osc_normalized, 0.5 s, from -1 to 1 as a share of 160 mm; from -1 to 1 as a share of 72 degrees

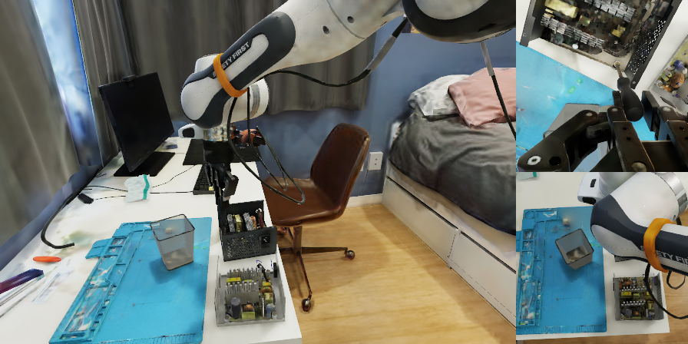R 632 266 170, -3 2 -100, -99 -16 3, 20. Camera -1 456 535, 83 -38 -40, -43 -90 -2

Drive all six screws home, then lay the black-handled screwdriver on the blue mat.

[0.004, 0.000, 0.001, -0.004, 0.001, -0.005, 0.99]
